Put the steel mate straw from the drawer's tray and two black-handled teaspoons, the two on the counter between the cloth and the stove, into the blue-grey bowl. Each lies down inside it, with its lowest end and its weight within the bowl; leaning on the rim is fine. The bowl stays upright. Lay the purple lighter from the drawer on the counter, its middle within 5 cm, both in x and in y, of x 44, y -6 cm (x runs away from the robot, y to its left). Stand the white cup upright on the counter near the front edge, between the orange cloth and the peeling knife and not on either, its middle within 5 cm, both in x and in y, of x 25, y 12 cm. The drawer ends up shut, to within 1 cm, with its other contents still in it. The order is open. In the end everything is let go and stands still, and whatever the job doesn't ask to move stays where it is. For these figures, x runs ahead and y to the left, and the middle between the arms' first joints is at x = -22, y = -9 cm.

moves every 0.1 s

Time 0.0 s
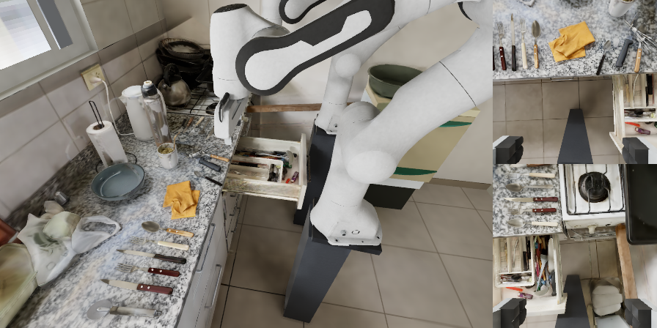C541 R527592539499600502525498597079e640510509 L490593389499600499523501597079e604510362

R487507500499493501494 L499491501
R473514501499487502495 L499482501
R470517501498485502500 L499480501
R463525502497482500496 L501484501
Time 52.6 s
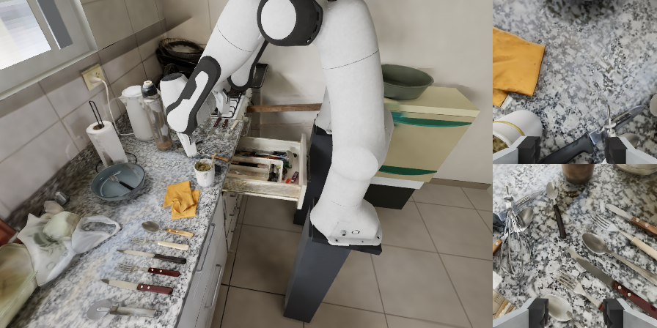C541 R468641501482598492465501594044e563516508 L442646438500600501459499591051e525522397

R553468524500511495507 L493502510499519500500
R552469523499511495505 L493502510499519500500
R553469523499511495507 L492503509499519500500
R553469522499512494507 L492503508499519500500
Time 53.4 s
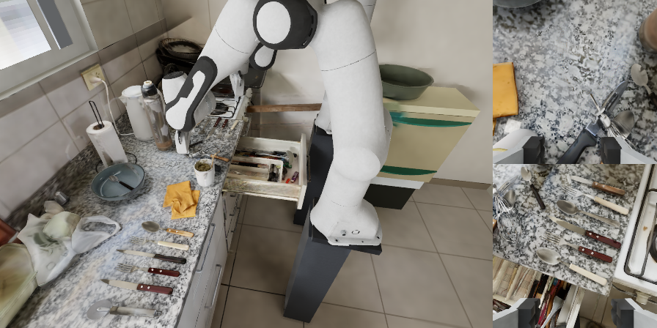C541 R489626515488599498486501599057e587505517 L442646442499600501497499600044e523523397

R552471522498511495507 L493503508499519499500
R552471523498511496507 L493503508499519499500
R551472523498511496505 L494503507498518499500
R552472522498512496507 L494503508498519499500
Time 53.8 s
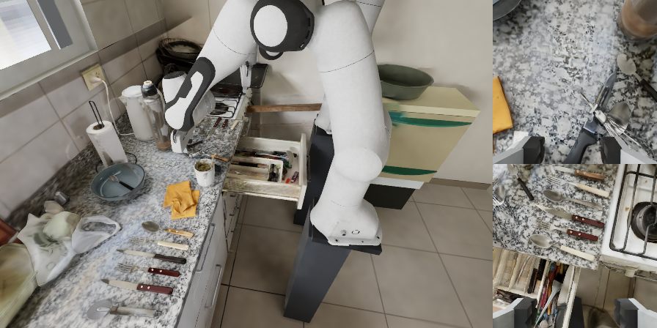C541 R499619522492600499497501600063e601503523 L441647445499600501516499599044e522524396

R552472522499512496507 L494503508498519499500
R551473520499511496505 L494503508498519499500
R551473520499511497506 L494503508498519499500
R551473519499511497506 L495503508498519499500
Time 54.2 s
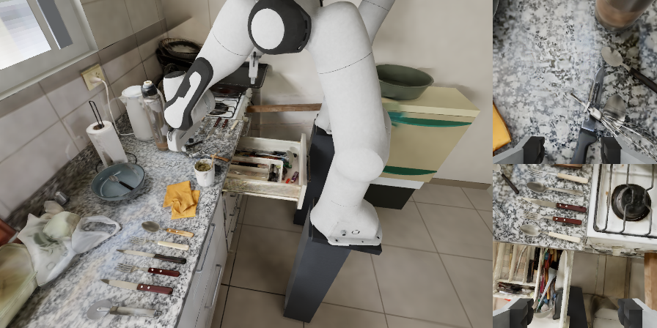C541 R510612529495600500508500600069e616504526 L441647447499600501535499594044e521525396

R550474518499511497505 L495503508498518499500
R551474517499511497507 L495503508498518499500
R551475517499511497507 L495503508498519499500
R550476516499511497506 L495503508498519499500
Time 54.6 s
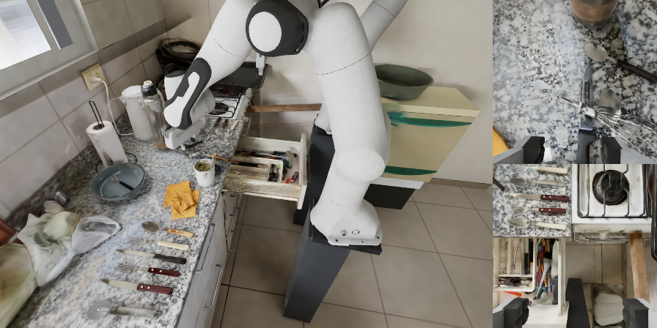C541 R520604536499600501519500598075e630506526 L442648449499600501552499586044e520526396

R539484510499508498500 L495503509498521499496
R528492503499504500500 L495504510498524499500
R519498497 L495504511498526499500
R515503494 L495504511498527499500
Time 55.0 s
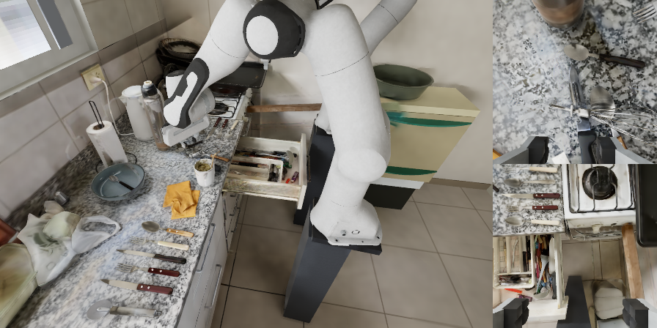C541 R526600539499600500524500597075e639509525 L442648452499600501571500570038e519527396

R513503494 L495504512498527499500
R512503495 L495505512498528499500
R511501496 L495505512498528499500
R508499497 L495505511498528499500
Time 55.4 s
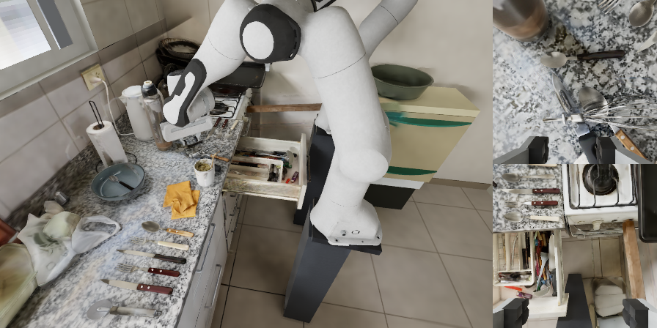C541 R528602538500600500524500597075e640510525 L442649455499600501588500547038e517528396

R505498498 L495505511498527499500
R502498499 L495505511498527499500
L495504511498527499500
L495504512498528499500
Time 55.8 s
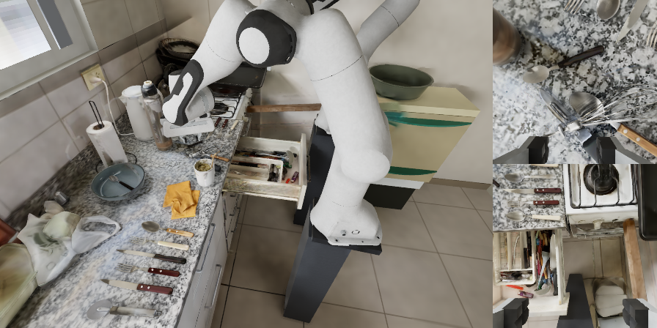C541 R529601537499600500524501597075e643511525 L443650458499600501598500521038e516530396

R499501501 L495505512498528499500
R499501501 L495505512498528499500
R499501501 L495505511498528499500
R498501501 L494505511498527499500
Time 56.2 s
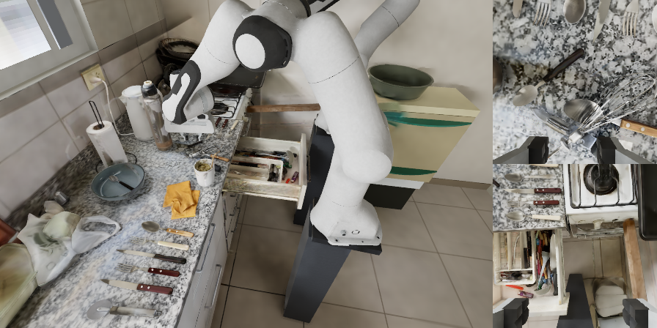C541 R529601537499600500524501597075e643511525 L443650461499600501600501492038e514531395

R498501501 L494505511498527499500
R498501501 L494506511498527499500
R498501501 L494506511498528500496
R498501501 L494507510498528500500
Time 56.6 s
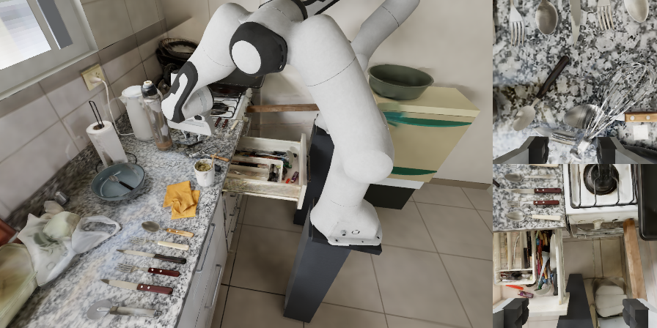C541 R529601537499600500524501597075e643511525 L443651464499600501593501464034e512533395

R498501501 L493507510498528499500
R498501501 L493507510498528499500
R498501501 L492506510498527499500
R498501501 L492507509498527499500
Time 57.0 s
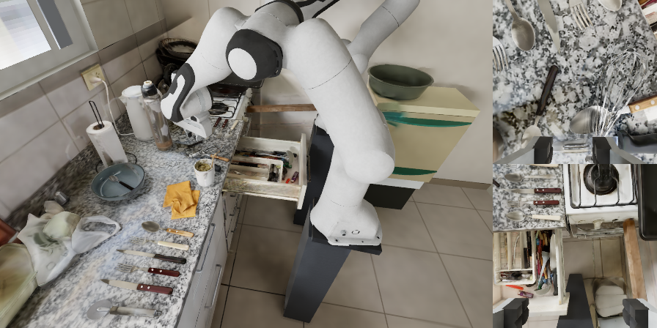C541 R529601537499600500524501597075e643511525 L443652467499600501579501439031e510535395

R498501501 L492507510498527499500
R498501501e496499505 L491508510498527499500
R498501501e497499506 L487511513499518499500
R498500501 L484514514499510499500
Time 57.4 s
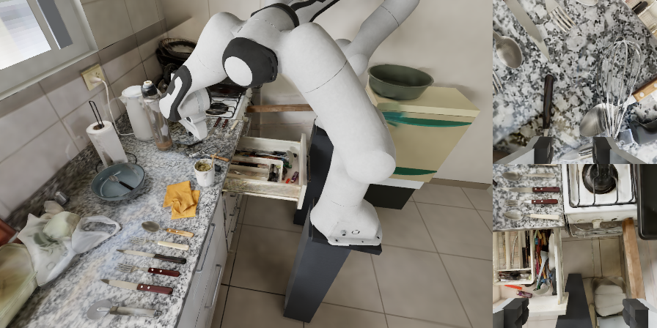C541 R529601538500600500524500597075e642511525 L441653470500600502562501422031e508538395

R498499499 L482515514498504500500
R498499498 L483515513498502500500
R498499498 L485514512
L487512511497501500500
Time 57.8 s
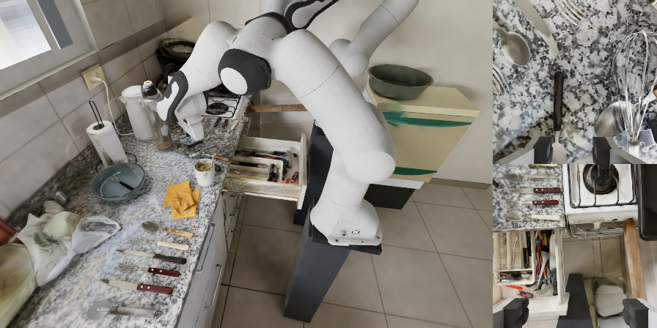C541 R529601537499600500524500597075e642511526 L438656472500600503561502421031e505543396

L488510511497501500500
L489509510497501500500
L489509509497501500500
L490508508497501500500
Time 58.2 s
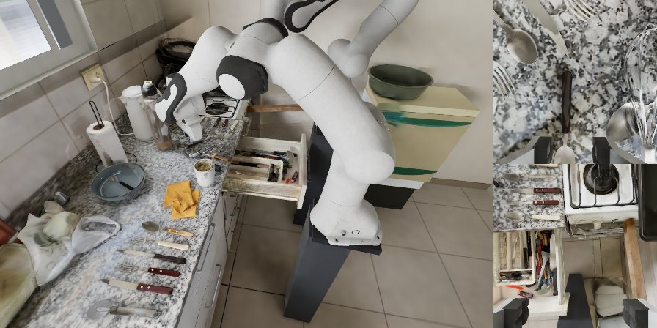C541 R529601537499600500524500597075e642511527 L436658475500600503561502421031e504546397

L492507506496501500500
L493506504496501500500
L495504503496501501500
L495504503497501501500
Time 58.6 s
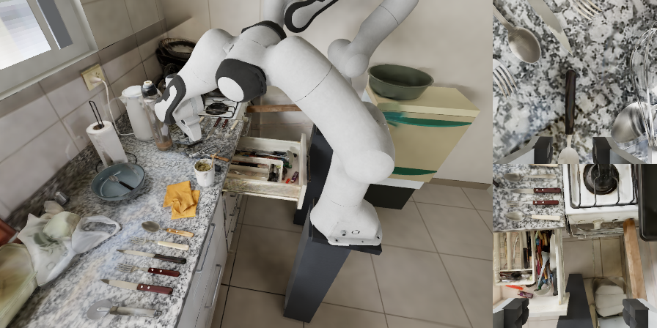C541 R529601537499600500524500597075e642511527 L435659475501600503561502421031e503548398

L496503502497501501500
L496503502497501501500
L496503502497501501500
L497503502
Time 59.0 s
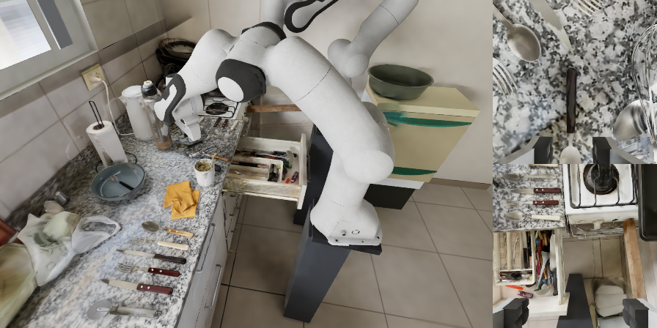C541 R529601537499600500524500597075e642511527 L434659476500600501560501420031e503548399

L498502501
hold
hold
hold
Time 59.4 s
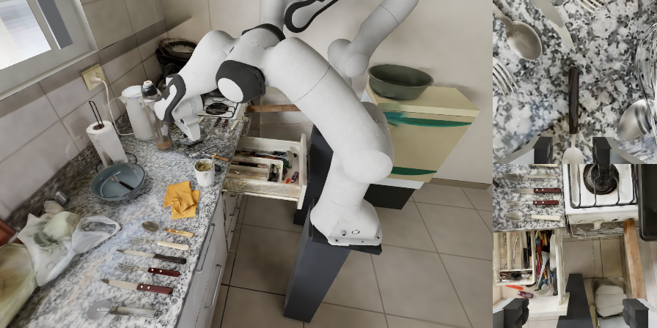C541 R529601537499600500524500597075e642511527 L434660476500600500560500420031e503550400

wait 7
L503508501
L505516503
L505518504
L506522505
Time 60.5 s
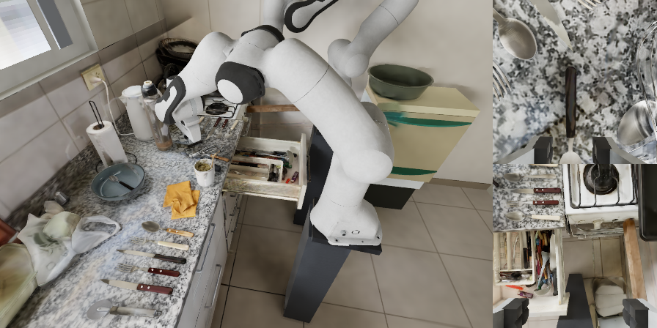C541 R529601537499600500524500597075e642511527 L435662476501600499559499420031e503551400

L505522507
L503520508
L501517508
L500514507
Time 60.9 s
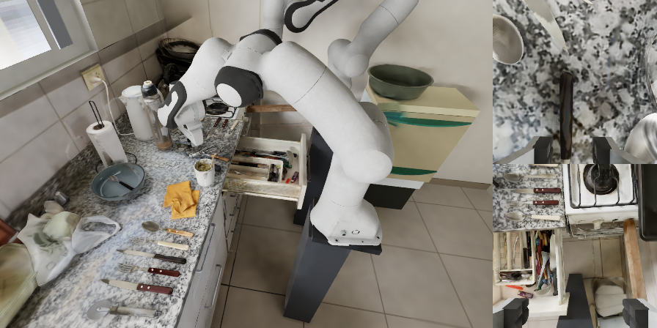C541 R529601537499600500524500597075e642511527 L437667476502600499559498419031e502553401

L498513507
L497512506
L497513506
L496513506
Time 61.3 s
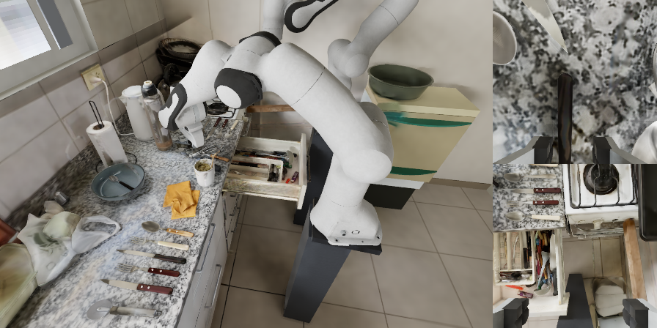C541 R529601537499600500524500597075e642511527 L437669476501600499559498419031e501554402

L496511506
L496508506
L497506506
L497505506
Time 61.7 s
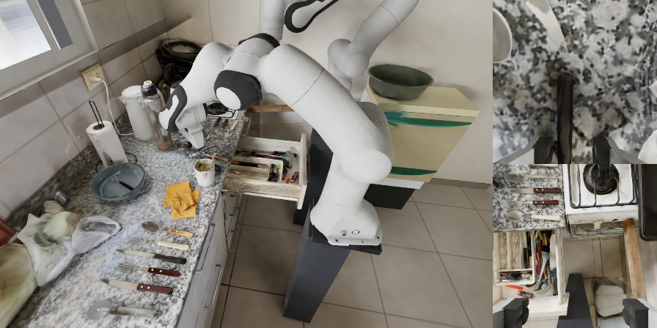C541 R529601537500600500524500597075e642511527 L437671477502600499559498420031e501555402

L497504506
L497504505
L497504505501499501495
L498504503500499501495
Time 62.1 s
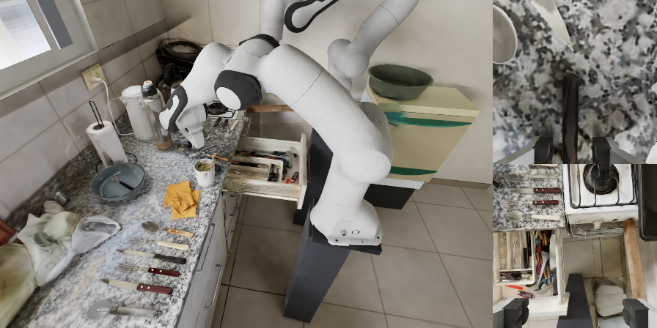C541 R529601537500600500524500597075e642511527 L436671478500600500560500420026e501556403

L499503502500500500495
L499501500500500500491
L500500500500500500491
L500500499500500500491
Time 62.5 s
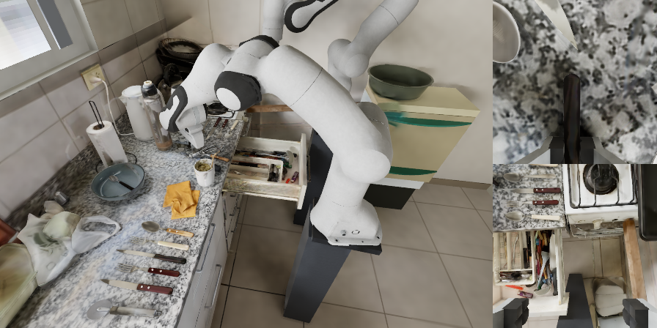C541 R529601538500600500524500597075e642511527 L436672478500600500560500420011e501556403

L500500499500500500495
L501500499500500500495
L501500499500500500495
L501500499500500500506
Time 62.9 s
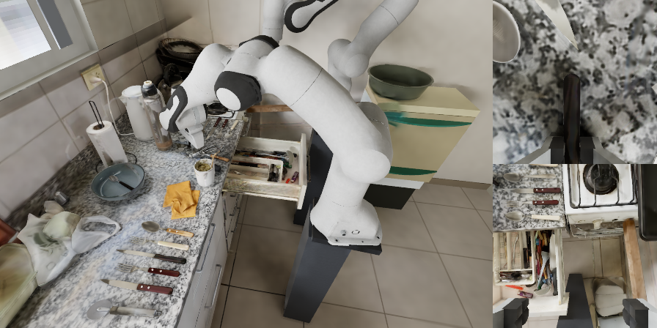C541 R529601538500600500524500597075e642511527 L436672478500600500560500420010e501556403

hold
hold
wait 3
L503479499
L504459499
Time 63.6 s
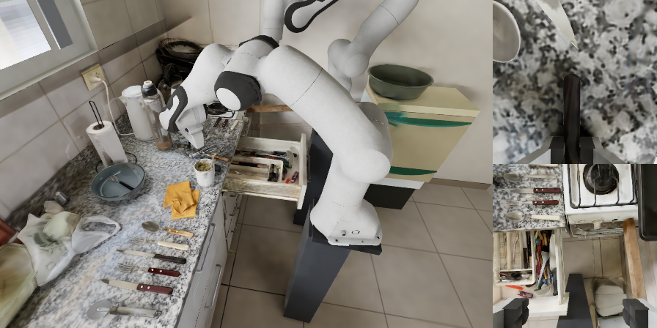C541 R529601538500600500524500597075e642511527 L436671478499600500560500420010e502556403

L507448494
L511441489
L517447475
L522457465499499497500
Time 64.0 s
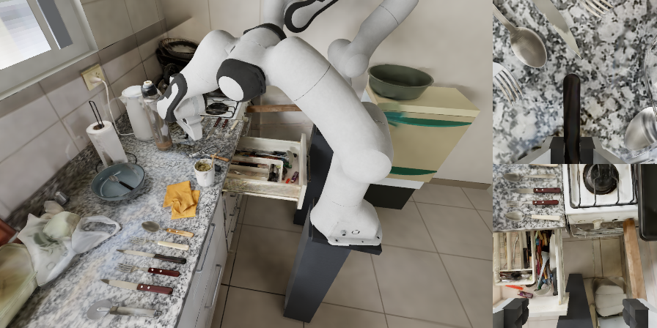C541 R529601538500600500524500597075e642511527 L435659478496600500560502420010e504548400

L525469454499498496500
L526478448500498496500
L525482449501498496500
L519485448501495496500
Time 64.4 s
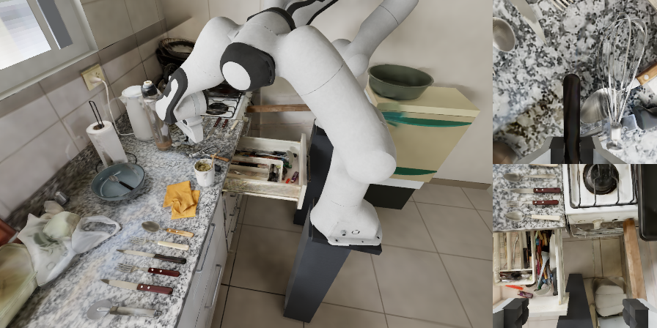C541 R529601538500600500524500597075e642511527 L438655464497600499562501421010e507539393

L513485448501492497500
L508485451502490497500
L501486452502488498500
L495487452501486498500
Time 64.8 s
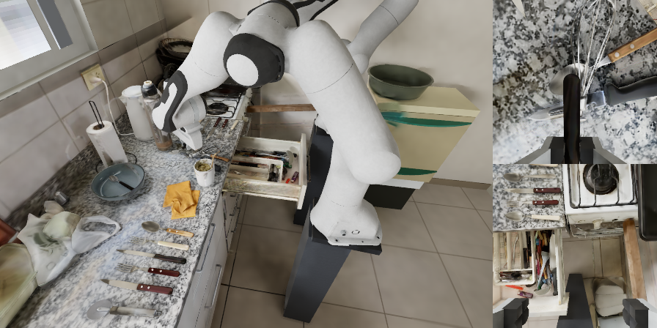C541 R529601538500600500524500597075e642511527 L437654451498600499569501427010e508534387

L493488455501486498500
L489489456501485498500
L487489458502484498500
L486489461502484498500
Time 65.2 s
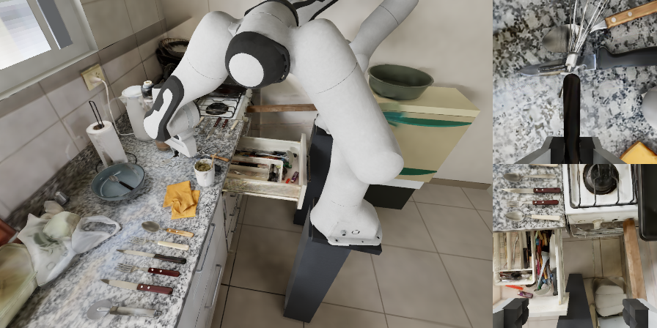C541 R529601538500600500524500597075e642511527 L431654438499600499578500438010e508533382

L481489464502484499500
L475489467502483499500
L472489471502484499500
L467490477502484499500
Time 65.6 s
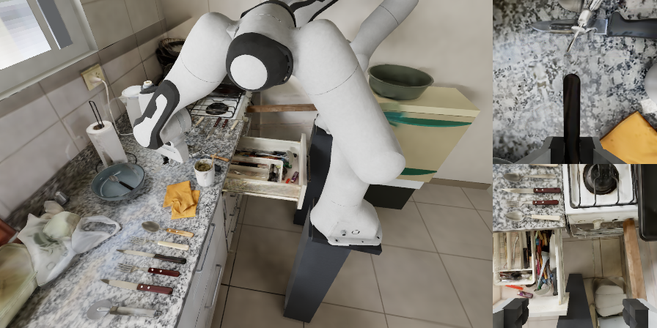C541 R529601537500600500524500597075e642511527 L423652427497600499587502450010e507534379

L463494481502485499500
L461497486503485498500
L457500490503486498500
L454502493504486498500
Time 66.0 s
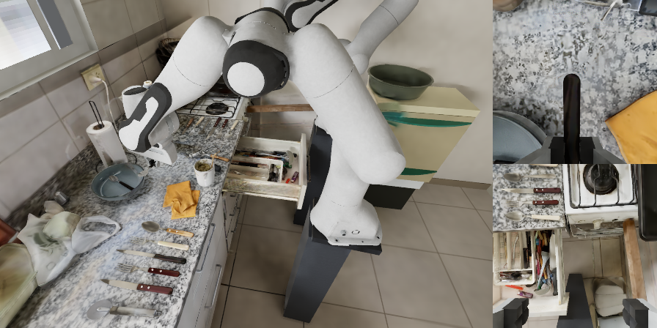C541 R529601537500600500524500597075e642511527 L411650421495600499593504463010e504537378

L455503495504486498500
L453502496504486498500
L452502496504486498500
L453500497503486499500
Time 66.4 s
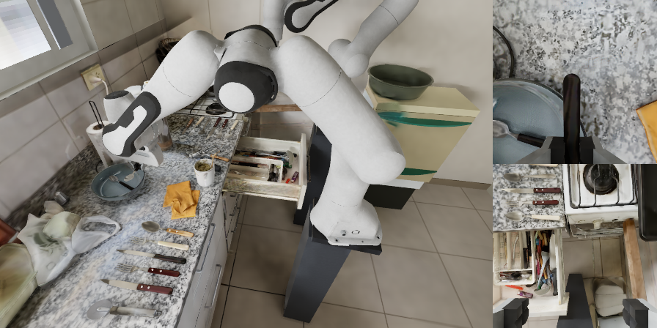C541 R529601537500600500524500597075e642511527 L398651417493600499597506475010e499546378

L451501498503485499500
L451503498503484499500
L457503500504486499500
L466506502504491499500
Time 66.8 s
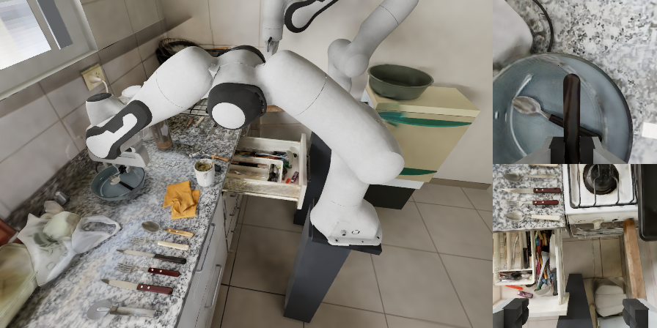C541 R529601537500600500524500597075e642511527 L386652415492600499599508489010e495556380

L475507504504494498500
L484510505503497498500
L489512506503498498500
L494514507503498498500
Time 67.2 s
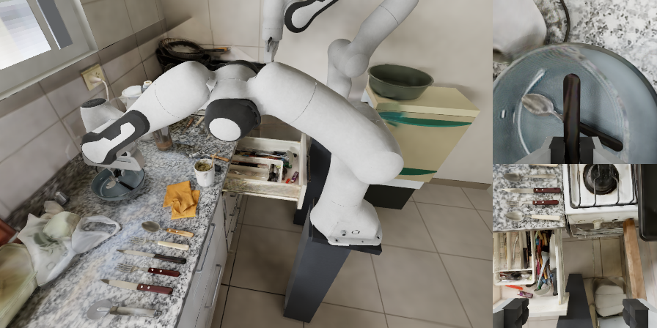C541 R529601538500600500524500597075e642511527 L381656414491600499599509492010e492564381

L497515507503499497500
L499513506503499498500
L499510505503499498500
L498505505503499498500
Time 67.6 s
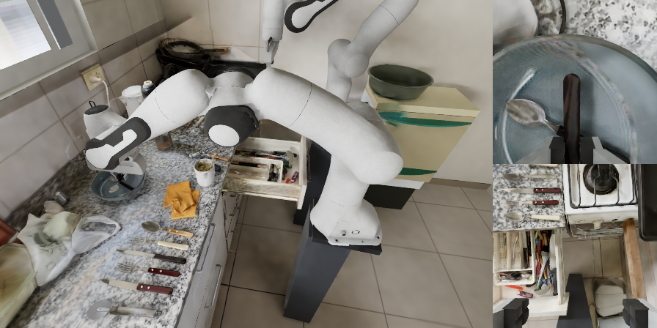C541 R529601537500600500524500597075e642511527 L381662415493600499599507492010e491568382

L497503505503499499500
L497503505503499499500
L497504505503499499500
L498505505503499499500
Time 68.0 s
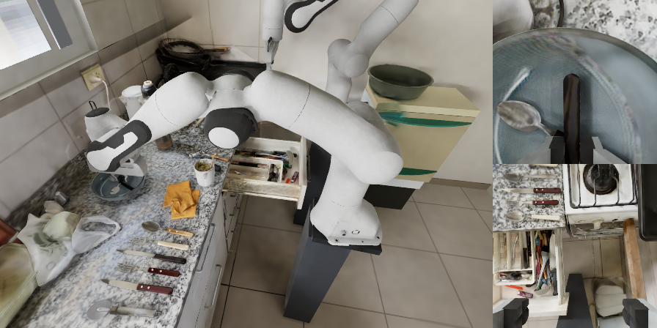C541 R529601537500600500524500597075e642511527 L382664415493600499599507492010e491570382

L497504505503499500500
L497501505503499500500
L497498505503499500500
L497496505503499500500
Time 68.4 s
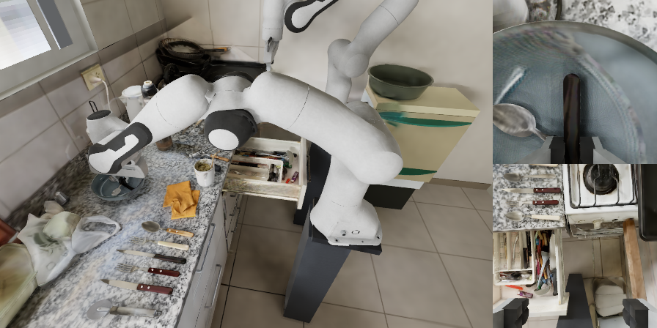C541 R529601538500600500524500597075e642511527 L382666415493600499599507492010e491571382

L497495505503499499500
L497495505503499499500
L497496504
L499498502
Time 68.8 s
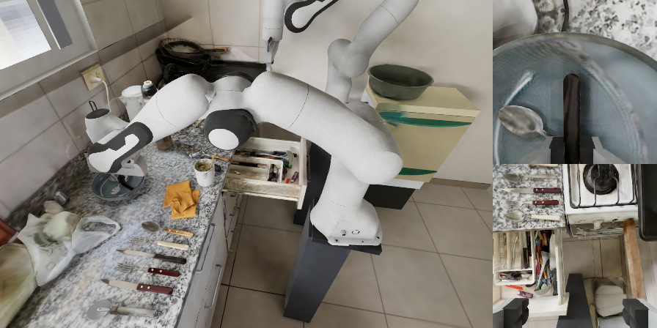C541 R529601538500600500524500597075e642511527 L381665416493600501600508494010e491571383

hold
hold
hold
hold
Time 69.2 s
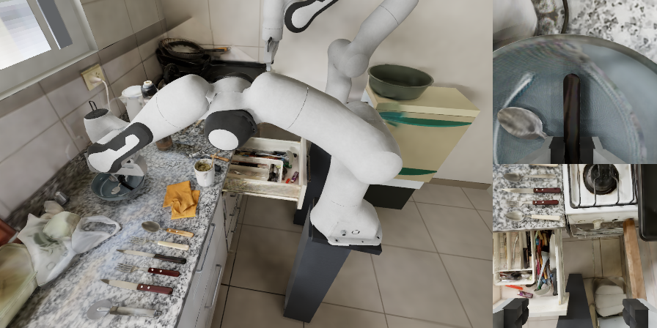C541 R529601538500600500524500597075e642511527 L381665416494600502600506493010e491571383

hold
hold
hold
L500500500500500500515
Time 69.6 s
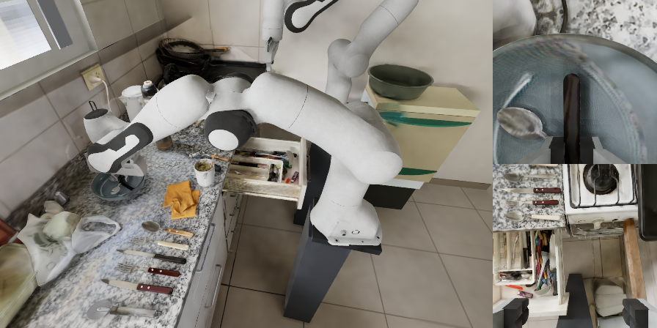C541 R529601537500600500524500597075e642511527 L381665416494600502600506493012e491572383

L500500500500500500515
L500500500500500500511
hold
hold
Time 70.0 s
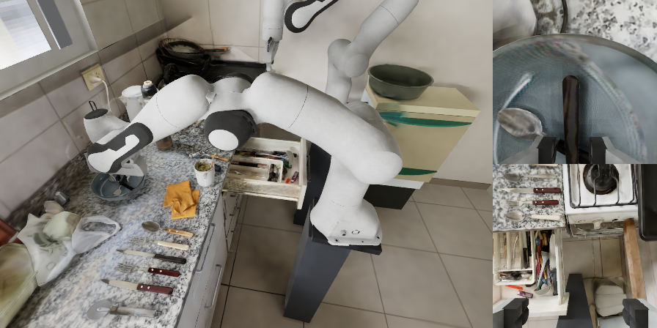C541 R529601537500600500524500597075e642511527 L381665416494600502600506493026e491571383

hold
L500484500
L500468500
L501468500
L504472501
L513480504500498499500
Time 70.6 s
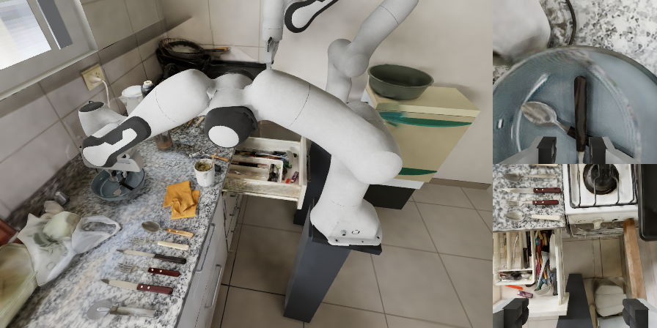C541 R529601537500600500524500597075e642511527 L379658416493600502599507493026e491569383

L522487508500496499500
L537492513500490499495
L547492518500483499495
L548491516499482500493
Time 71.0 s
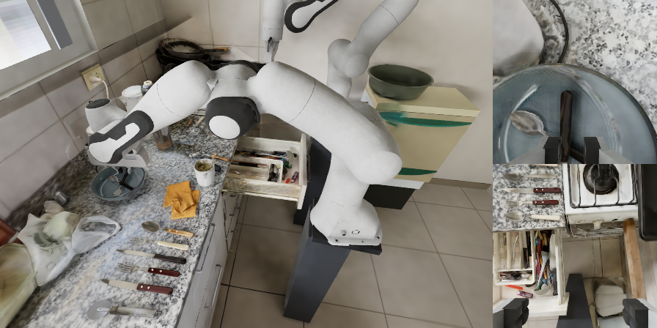C541 R529601537500600500524500597075e642511527 L385658421494600502600506501018e493563384

L553490515499481500492
L555489513498480500495
L557490512498479500500
L559491512498479500495
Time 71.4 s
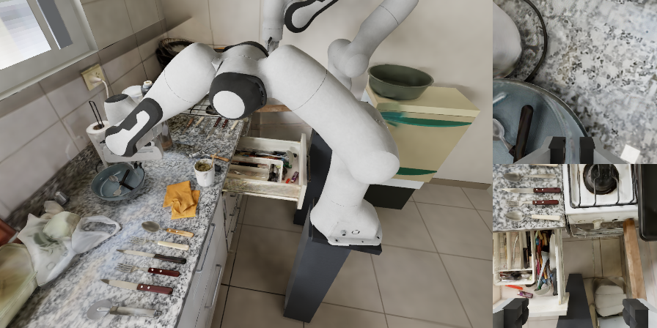C541 R529601537500600500524500597075e642511527 L397657427494600500598506519008e497552387

L560491513499479500495
L560492513499479501495
L560492513499479501500
L561492513499479501500
